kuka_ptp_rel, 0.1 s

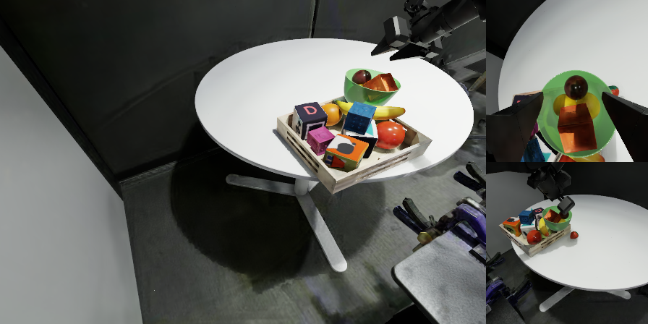R joints -11 129 129 -50 -20 10, 578 -53 198, 66 22 -72, -9 -93 -36, 75. Camera 148 554 482, 65 -25 -72, -43 -90 -8

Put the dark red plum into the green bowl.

PTP_REL {A1 -0.34, A2 -1.11, A3 0.79, A4 -2.24, A5 -0.07, A6 0.07}
GRIP(82.9)
